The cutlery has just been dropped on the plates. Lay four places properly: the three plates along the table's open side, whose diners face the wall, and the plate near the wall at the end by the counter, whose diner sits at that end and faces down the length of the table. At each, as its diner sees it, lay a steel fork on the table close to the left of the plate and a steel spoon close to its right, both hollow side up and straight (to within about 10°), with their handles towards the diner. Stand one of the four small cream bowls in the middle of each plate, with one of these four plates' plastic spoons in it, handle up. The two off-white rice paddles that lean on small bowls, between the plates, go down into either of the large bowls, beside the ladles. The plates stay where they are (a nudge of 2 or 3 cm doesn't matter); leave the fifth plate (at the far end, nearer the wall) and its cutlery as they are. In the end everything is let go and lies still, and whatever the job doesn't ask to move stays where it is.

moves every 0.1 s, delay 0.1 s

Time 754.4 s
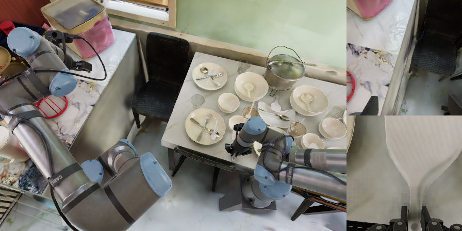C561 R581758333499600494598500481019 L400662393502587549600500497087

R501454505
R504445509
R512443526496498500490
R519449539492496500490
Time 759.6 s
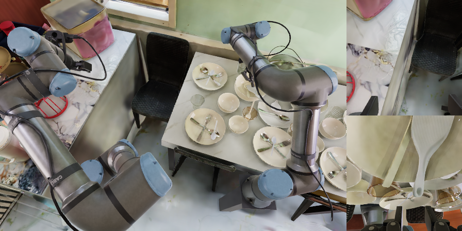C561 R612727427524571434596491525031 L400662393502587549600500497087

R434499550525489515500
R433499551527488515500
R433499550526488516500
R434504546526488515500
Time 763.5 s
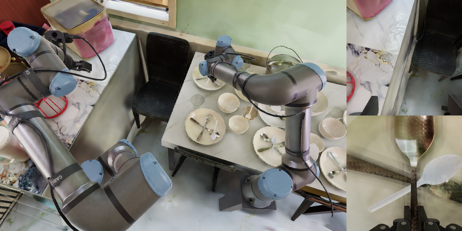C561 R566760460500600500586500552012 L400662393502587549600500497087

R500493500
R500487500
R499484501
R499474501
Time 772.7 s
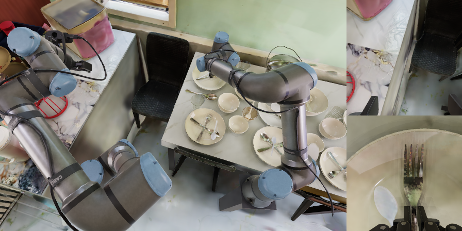C561 R563760470500600500524500403012 L400662393502587549600500497087

R501497500500500497490
R502494500501500494490
R504490501502500491490
R505488502503500490490
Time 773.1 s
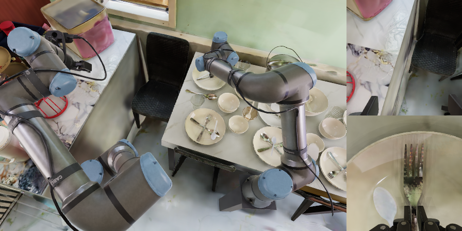C561 R564759470506600501524499403012 L400662393502587549600500497087

R512487504504500489490
R518487507504500488490
R523488508504500490490
R524490508502500492490
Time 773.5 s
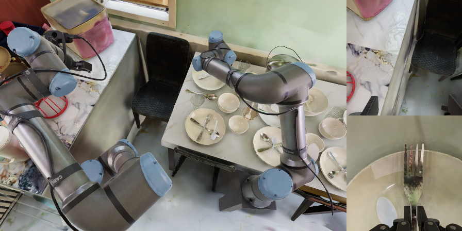C561 R570755471521598505524500403012 L400662393502587549600500497087

R520481506501500498490
R517471505499500502490
R509461503499500507490
R505458502498500509490
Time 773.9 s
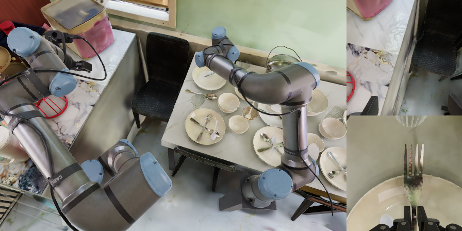C561 R576747473520598504524499403012 L400662393502587549600500497087

R502467501499500508490
R502477502499500505490
R501490501
R501494501
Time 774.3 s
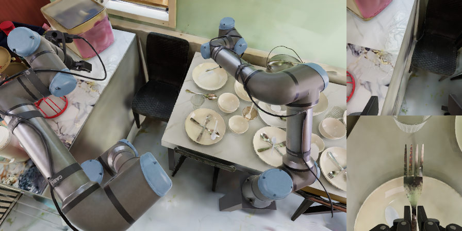C561 R576738473513599503524499403012 L400662393502587549600500497087

hold
hold
hold
hold
hold
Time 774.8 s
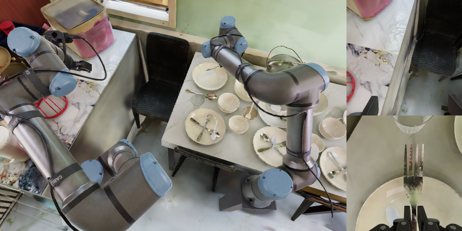C561 R576738473513599503524500403012 L400662393502587549600500497087

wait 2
R499500505500502501490
R499500510500504501490
R497501524500510502490
R496503533500514502490
R494503549500521504490
R494504557499524504490
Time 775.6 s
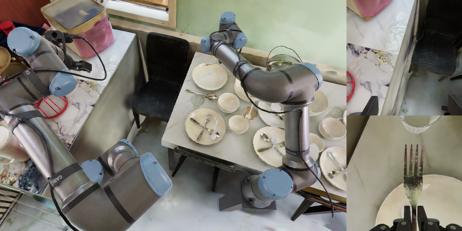C561 R575737484510599502508501400012 L400662393502587549600500497087

R494513555499527505490
R495522545499526504490
R497530525500521504490
R498530513500516503490
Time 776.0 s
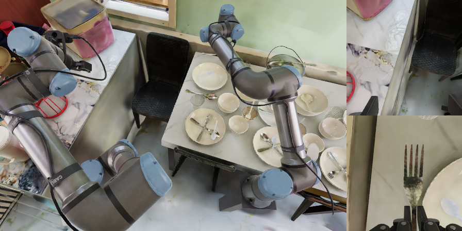C561 R574742502504600500476501403012 L400662393502587549600500497087

R500535502500509501490
R500538501499504500490
R500539499
R500534499
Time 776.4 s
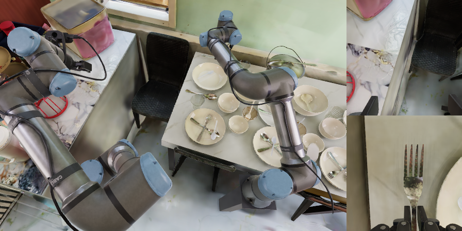C561 R574754502503600499469500405012 L400662393502587549600500497087

R500524500
R500518500
R500510500500500500514
R500506499500500500509
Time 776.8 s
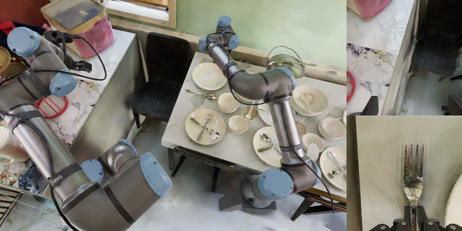C561 R574761502503600499469500405012 L400662393502587549600500497087

R500503499500500500509
hold
hold
hold
